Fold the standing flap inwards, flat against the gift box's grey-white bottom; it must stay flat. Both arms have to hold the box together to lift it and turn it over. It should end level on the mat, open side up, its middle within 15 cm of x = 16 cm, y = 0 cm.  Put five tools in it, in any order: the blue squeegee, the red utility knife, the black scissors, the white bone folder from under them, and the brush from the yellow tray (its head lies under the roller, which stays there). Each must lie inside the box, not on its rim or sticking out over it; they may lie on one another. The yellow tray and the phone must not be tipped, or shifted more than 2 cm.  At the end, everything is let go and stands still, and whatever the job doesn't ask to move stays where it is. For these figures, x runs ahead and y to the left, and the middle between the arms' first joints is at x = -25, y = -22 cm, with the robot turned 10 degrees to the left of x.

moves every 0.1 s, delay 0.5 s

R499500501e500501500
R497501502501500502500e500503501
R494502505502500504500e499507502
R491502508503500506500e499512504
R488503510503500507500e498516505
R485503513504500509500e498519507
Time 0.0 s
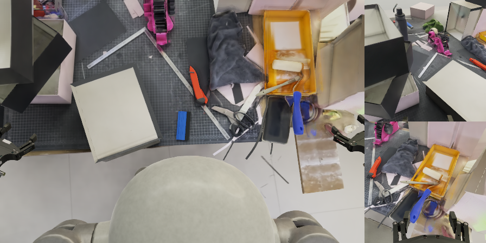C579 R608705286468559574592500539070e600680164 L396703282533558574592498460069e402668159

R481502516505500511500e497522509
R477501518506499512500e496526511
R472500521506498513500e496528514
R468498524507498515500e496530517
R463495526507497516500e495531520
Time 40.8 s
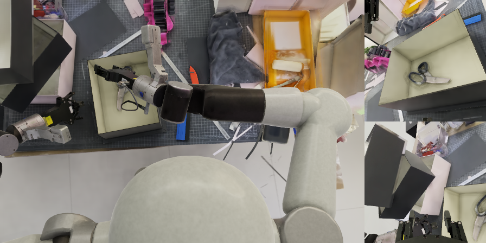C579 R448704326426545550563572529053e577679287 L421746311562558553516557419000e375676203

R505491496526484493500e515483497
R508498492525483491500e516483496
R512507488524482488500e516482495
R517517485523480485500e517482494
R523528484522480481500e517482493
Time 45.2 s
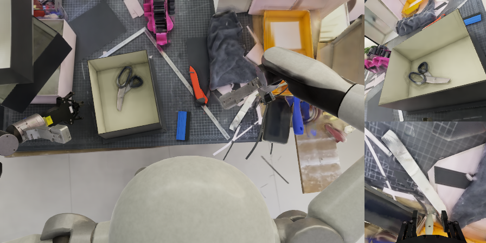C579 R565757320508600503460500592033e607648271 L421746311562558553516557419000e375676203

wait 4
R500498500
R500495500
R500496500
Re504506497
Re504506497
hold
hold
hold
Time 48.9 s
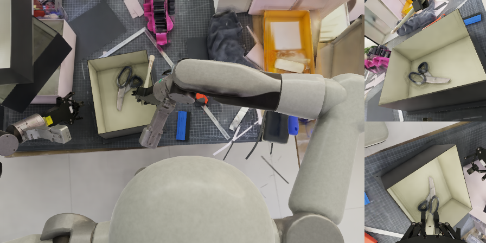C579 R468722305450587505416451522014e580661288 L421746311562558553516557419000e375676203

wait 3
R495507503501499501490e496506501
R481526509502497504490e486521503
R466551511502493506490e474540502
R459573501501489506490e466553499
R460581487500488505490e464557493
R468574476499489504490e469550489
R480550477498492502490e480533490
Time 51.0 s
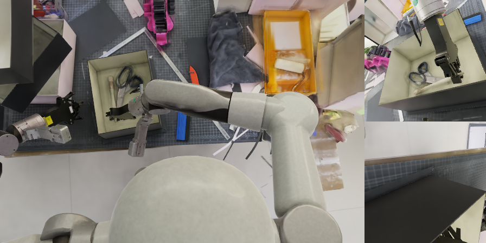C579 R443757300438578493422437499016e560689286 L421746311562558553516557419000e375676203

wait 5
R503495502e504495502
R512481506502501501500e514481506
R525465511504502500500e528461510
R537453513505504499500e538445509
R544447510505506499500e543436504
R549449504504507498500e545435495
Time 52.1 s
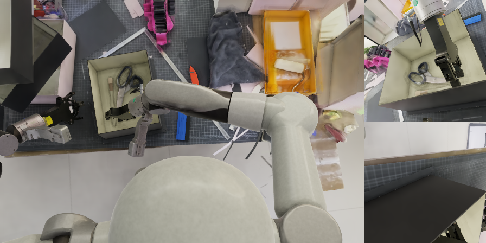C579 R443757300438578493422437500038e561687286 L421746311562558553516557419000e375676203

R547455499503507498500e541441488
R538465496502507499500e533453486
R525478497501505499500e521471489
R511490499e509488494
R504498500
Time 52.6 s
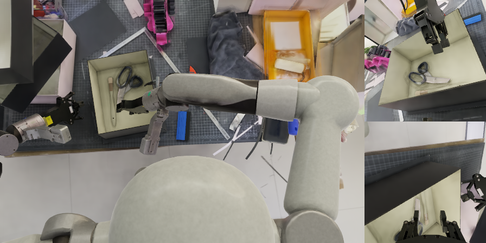C579 R460735303438578502422438503038e576666289 L421746311562558553516557419000e375676203

hold
hold
hold
R518510506499503495500e506499497
R562534520497511485500e519497490
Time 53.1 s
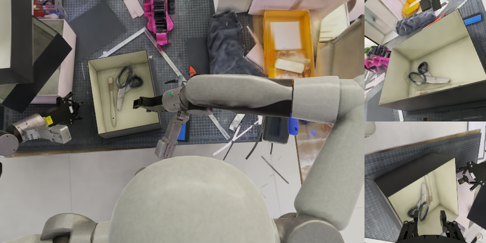C579 R471726302439579507422438508038e587651285 L421746311562558553516557419000e375676203

R616558528494521473500e535496480
R654566519489527466500e544496471
R598537506492517480500e528498480
R594529492491516482500e526499478
R607529479488518478500e528499475
R589523477489516483500e524501477
R535508489496507494500e510500490
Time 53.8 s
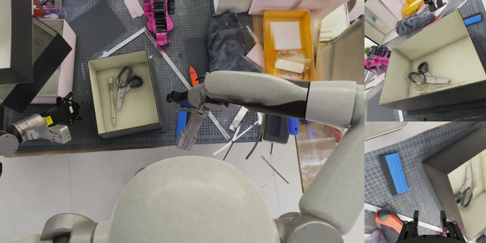C579 R503742310465593511411463527038e595650281 L421746311562558553516557419000e375676203

R507501498
hold
hold
hold
R500511501e496502505
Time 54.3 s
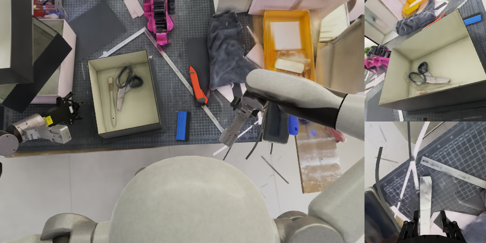C579 R549757305499600500416499555038e608650270 L421746311562558553516557419000e375676203

R500531501e488507513
R501537499e485509516
R502522497e491506510
R501507499
R501503500
R501503500
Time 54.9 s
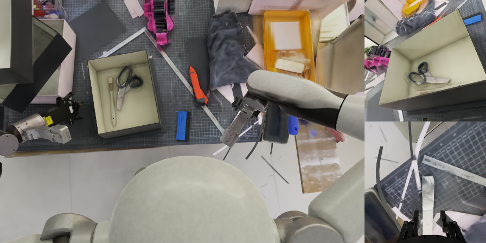C579 R550760305499600501417499555038e608650271 L421746311562558553516557419000e375676203

R501503500
R501503500
R501503500
R501503500
R501503500
R501503500
R501503500
R501503500
R501503500
R501503500
R501503500500500500462
R501503500500500500462
R502500499500500499473
R502499499500500499479
R501500499499499500479
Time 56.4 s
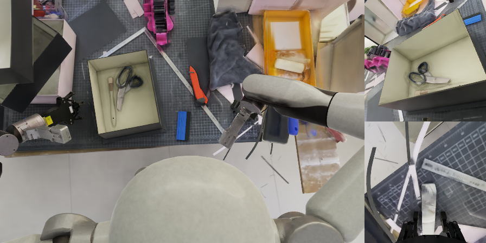C579 R550767305500600500416500555039e605652274 L421746311562558553516557419000e375676203

R500500500500499500479
hold
hold
R501497500
R501493500
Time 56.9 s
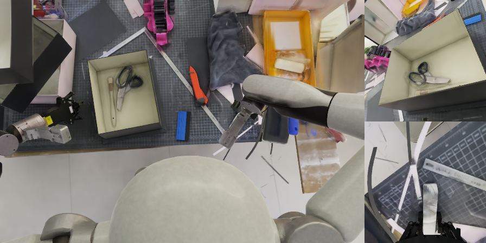C579 R550767305500600500416500555022e605652274 L421746311562558553516557419000e375676203

R500494500
R499498500e505507496
Re505508497
R499501498
hold
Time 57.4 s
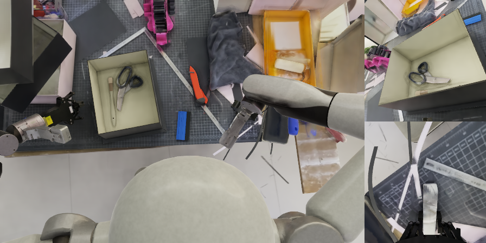C579 R551766305500600500416500554022e605652274 L421746311562558553516557419000e375676203

R492497489497500502490e501500499
R478493470492500505490e502501498
R474490465492500506490e502500498
R486494480496500503490e501500499
R497498495
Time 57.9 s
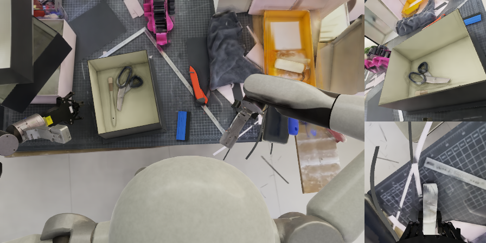C579 R550765305500600500416500554022e607653272 L421746311562558553516557419000e375676203

hold
hold
hold
hold
hold
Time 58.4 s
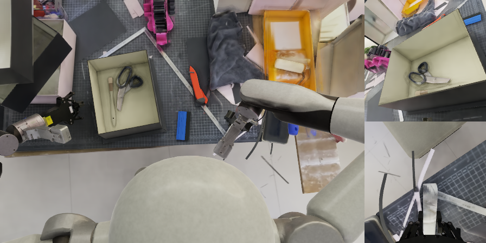C579 R544763294495599491416500554022e607652273 L421746311562558553516557419000e375676203

hold
R483494509504499503490e496499504
R440476530513497511490e484496514
R388449546523493521490e469492525
R353422541529489528490e457489530
R405446518518492518490e471493519
R410440501515491519490e471493516
R400427497517492524490e467493516
R415435489513491519490e470494514
R465473491505496507490e486498506
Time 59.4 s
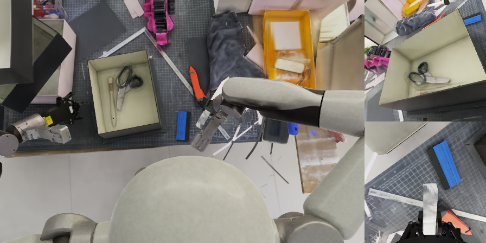C579 R513748307474596513417470548022e600651278 L421746311562558553516557419000e375676203

R492494498
R499500499
hold
hold
hold
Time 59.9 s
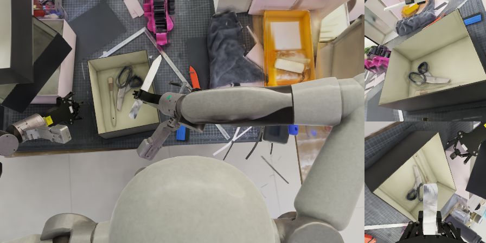C579 R469718307441575530429434526022e585648285 L421746311562558553516557419000e375676203

R496503502e497505502
R488513506499498499490e489517507
R478528511498497497490e478534512
R470542512496496496490e469549513
R466555509494497496490e463561509
R468563505493498495490e460567502
R473568496492499493490e460567494
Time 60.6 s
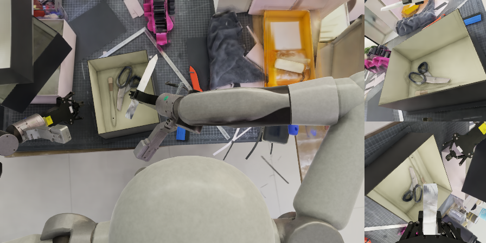C579 R467718307441575530429434524022e583651286 L421746311562558553516557419000e375676203

R479565491491500493490e463559488
R485554487492501494490e470547486
R492535490494501496490e481529489
R495515493497500499490e492513495
R499504499
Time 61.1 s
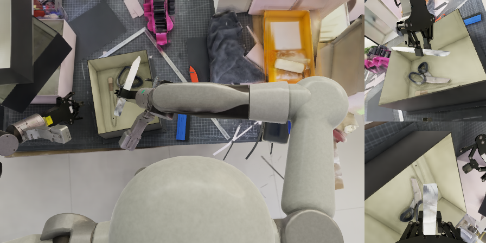C579 R453742314446581524422442523022e568674290 L421746311562558553516557419000e375676203

hold
hold
hold
R500500500500500500536
R500500500500500500536
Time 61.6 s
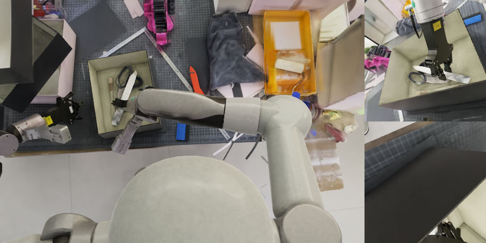C579 R448760310453586517418450528022e557692285 L421746311562558553516557419000e375676203

R500500500500500500530
R500500500500500500511
hold
hold
hold
hold
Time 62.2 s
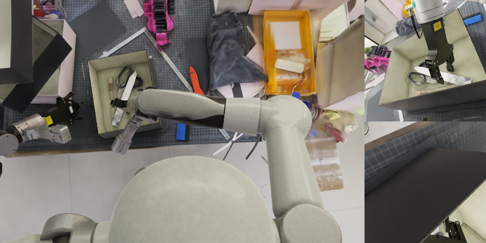C579 R448760310453586517418450528051e557692285 L421746311562558553516557419000e375676203

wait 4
R503492502e503495502
R512473506500501500500e514480508
R524447510500501501500e528461513
R535427509e539444513
R542417502e546435507
R544418491e546433499
R542428483e543439491
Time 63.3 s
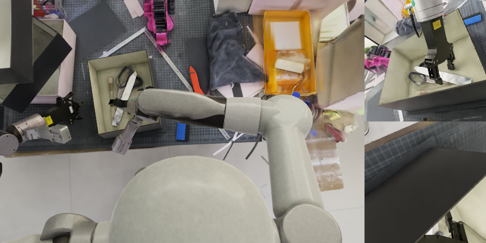C579 R449758310452586516418450529056e559689286 L421746311562558553516557419000e375676203

R536446481502500498500e535451487
R525468486e521469490
R511487495e509487495
R504498499
hold
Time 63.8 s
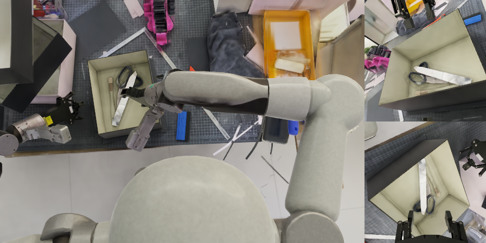C579 R467723307451586515419449530056e577665289 L421746311562558553516557419000e375676203

hold
hold
hold
hold
R506512496499498496500e498500501
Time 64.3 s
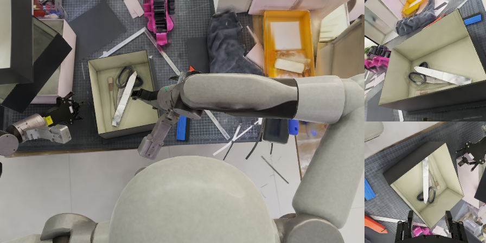C579 R475712303453587517418450529056e585653286 L421746311562558553516557419000e375676203

R522540489496492485500e492501503
R542568483494486474500e485503507
R558577482493484468500e481504508
R562568484493485469500e481504507
R544542491495489478500e486503505
R519517497498495491500e493502503
R502504500
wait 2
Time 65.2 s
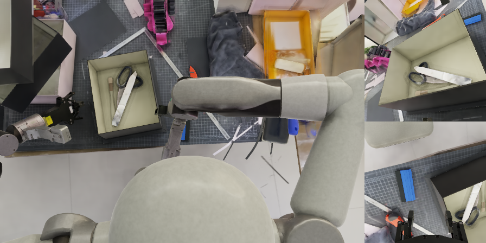C579 R494737296487599503402486514056e581653288 L421746311562558553516557419000e375676203

hold
R497523503e494512503
R496565503e484534506
R498577496e482542505
R501546491e489526502
R499512495
hold
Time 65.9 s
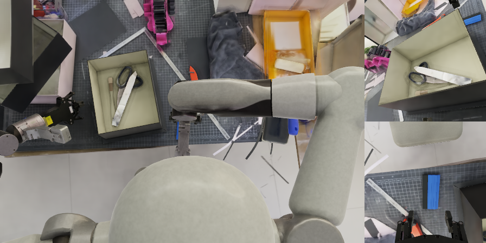C579 R502746296500600501400500507056e577655289 L421746311562558553516557419000e375676203

hold
hold
R499500500500501500460
R500500500500501500460
R500501500500500500460
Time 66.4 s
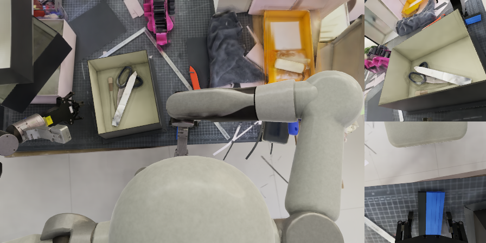C579 R501767295500600500400500507056e572665290 L421746311562558553516557419000e375676203

R500501500500500500460
R500501500500500500460
R500501500500500500460
hold
hold
R500497500
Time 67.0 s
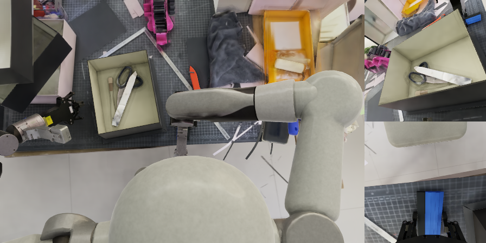C579 R501766295500600500400500507041e572665290 L421746311562558553516557419000e375676203

R500494500
R500494500
R500496501e498492501
R501498500e498493501
hold
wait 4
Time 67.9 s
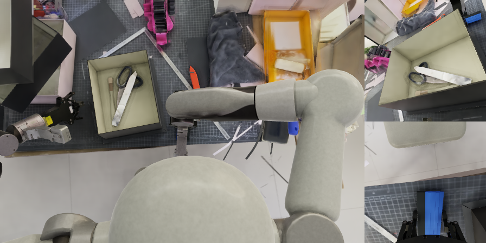C579 R501765295500600500400500508041e573664290 L421746311562558553516557419000e375676203

hold
hold
R497482506500502502490e506491499
R490442516500506509490e520472494
R485407523501508514490e532458488
R488416521503506513490e528463487
R495458511503502507490e514482493
R500490503
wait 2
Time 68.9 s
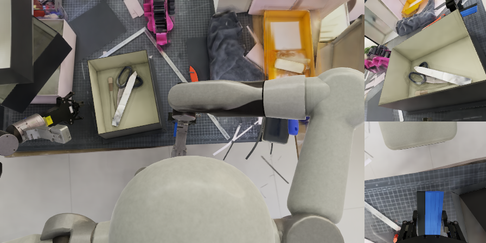C579 R499751297493600498401493513041e576658290 L421746311562558553516557419000e375676203

hold
R470493505501503507490e489508505
R415476510501510520490e470525513
R403470508500512523490e463530514
R446484500499506513490e479519507
R486498499499501503490
hold
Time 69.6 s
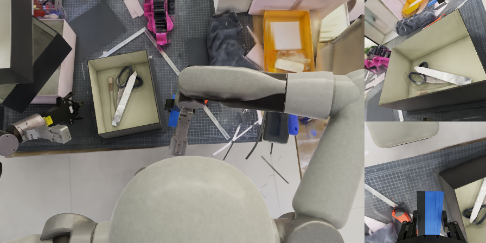C579 R495735302482598502403482517041e581650287 L421746311562558553516557419000e375676203

hold
hold
hold
R494508504500501502490e496508501
R478529512500503505490e486526503
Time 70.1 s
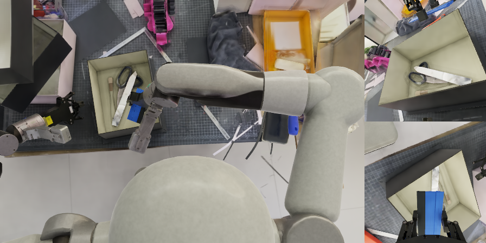C579 R468727303462592505412462527041e572658291 L421746311562558553516557419000e375676203

R462555515500504507490e473546502
R455573509499504508490e466557498
R460572499498504507490e468555493
R474552494498502504490e478539492
R489524494e490518495
R498507498
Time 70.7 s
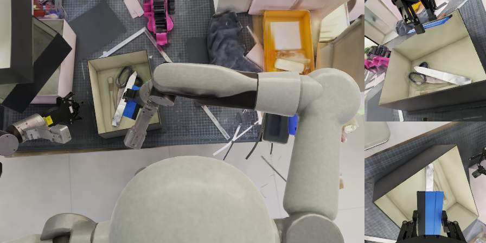C579 R460736309456589508416455530041e568666290 L421746311562558553516557419000e375676203

R500501500
hold
hold
R500500500500501500514
R500500500500500500511
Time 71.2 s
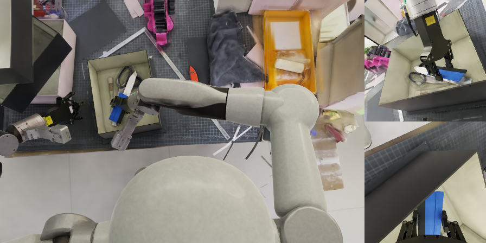C579 R448756309450586508420450533041e558683289 L421746311562558553516557419000e375676203

R500500499500500500510
hold
hold
hold
hold
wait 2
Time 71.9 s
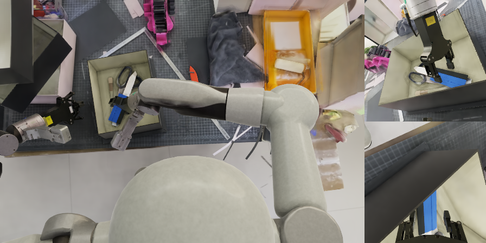C579 R448757309450586508420450533051e558683288 L421746311562558553516557419000e375676203

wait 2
R502496502500499499500e500495501
R508484506501495497500e502482505
R516467511503491493500e503465509
R524452517505489490500e505450509
R528442517506488489500e505442507
R531439517508488488500e506439502
R530442515508489488500e505444498
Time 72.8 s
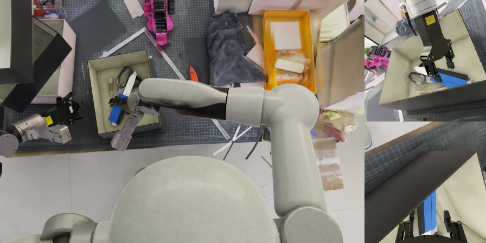C579 R449755308451587507419451532051e558680289 L421746311562558553516557419000e375676203

R525451511507492490500e504454495
R516468507505495494500e503470496
R507486503502498498500e502487498
R503497501
hold
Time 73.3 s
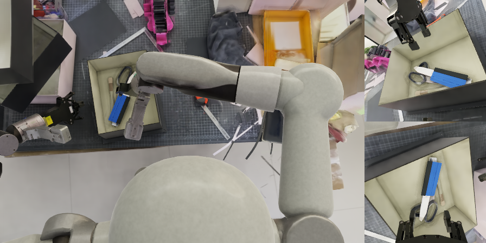C579 R462732314466594505407466511051e560658292 L421746311562558553516557419000e375676203

hold
hold
R508507507502498498500e502500500
R528526525507495495500e509502500
R556548542510491490500e518505499
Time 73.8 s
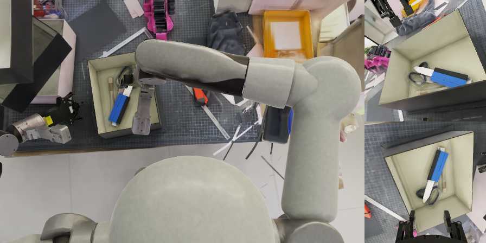C579 R467721317472596509404472504051e562647290 L421746311562558553516557419000e375676203

R582563543509487485500e525507498
R595567532505486483500e526507497
R591558517501488484500e523506496
R564538506498493488500e515505497
R528516501499497495500e506503499
R505503501
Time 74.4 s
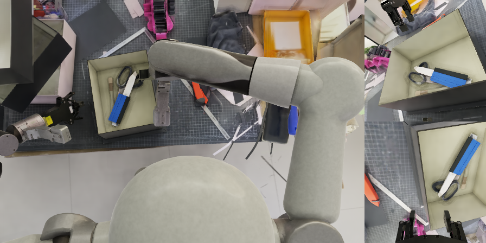C579 R482734328480596517402481489051e566648290 L421746311562558553516557419000e375676203

hold
hold
hold
hold
R499511501e496507502
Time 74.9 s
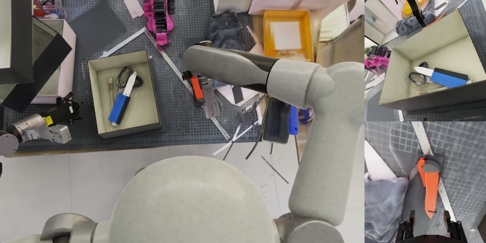C579 R512754335495598517403500474051e574650289 L421746311562558553516557419000e375676203

R498531501e491520505
R498538499e489524505
R498524497e492515503
R499507498
R499501500
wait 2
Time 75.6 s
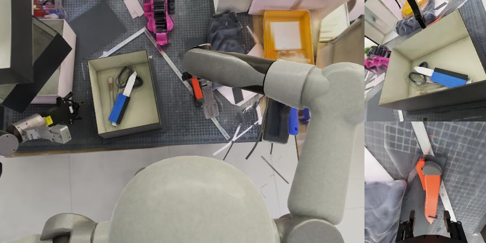C579 R511760336495598518403500474051e573653290 L421746311562558553516557419000e375676203

R500501500499501500460
R500501500499501500460
R500500500500500500460
R500500500500500500477
R500500499500500500477
R500500500500500500477
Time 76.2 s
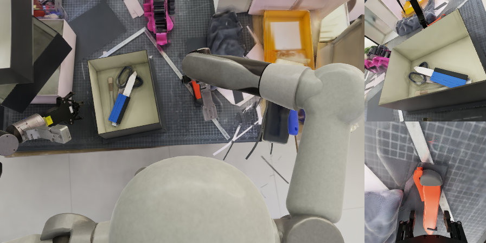C579 R511764336495598517403500474046e571656291 L421746311562558553516557419000e375676203

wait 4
R488489501500501502490e497497500
R460461504502504507490e493490501
R427424503503506512490e487480501
R410398492502505516490e483473500
R412391477500503516490e483472498
R431405469499501513490e485475497
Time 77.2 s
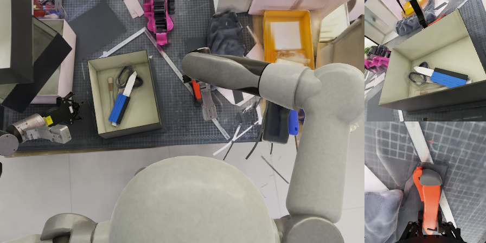C579 R510764335495599516403499475024e570655291 L421746311562558553516557419000e375676203

R456437474499499508490e489483498
R482472489500499503490e495492499
R496493498
hold
hold
